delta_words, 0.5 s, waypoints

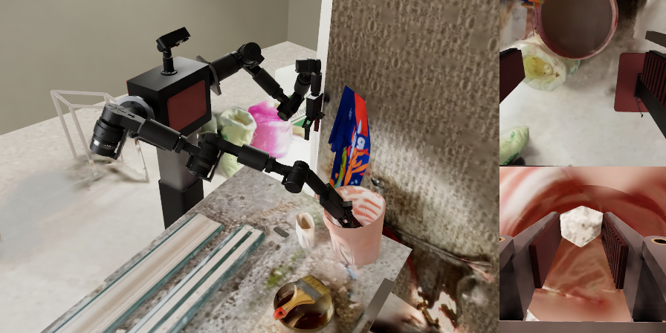R 407 1189 1318, 64 76 -3, -12 6 -99, 33. L 295 1143 1933, 0 100 2, -56 1 -83, 86. Camera 1281, 0 56 83, 100 0 0

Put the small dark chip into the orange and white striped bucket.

R down 1 away 1 open 12 L right 1 away 2
